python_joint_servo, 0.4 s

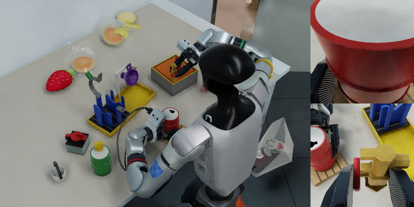R joints -62 -74 37 0 54 28 67, 306 -101 176, 13 84 -53, 99 -15 -1, 30. L joints -21 42 -32 -6 -28 0 -55, 214 3 51, -5 -96 -27, -100 6 -2, 65. Camera -424 649 1089, 52 -47 -72, -67 -74 0
right.servo_j([-1.077, -1.291, 0.654, -0.007, 0.950, 0.488, 1.167])
right.gripper.move(0.030)
left.servo_j([-0.369, 0.732, -0.563, -0.104, -0.492, 0.007, -0.965])
left.gripper.move(0.065)

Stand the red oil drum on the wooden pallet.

right.gripper.move(0.018)
left.servo_j([-0.373, 0.728, -0.566, -0.094, -0.497, 0.008, -0.977])
left.gripper.move(0.083)
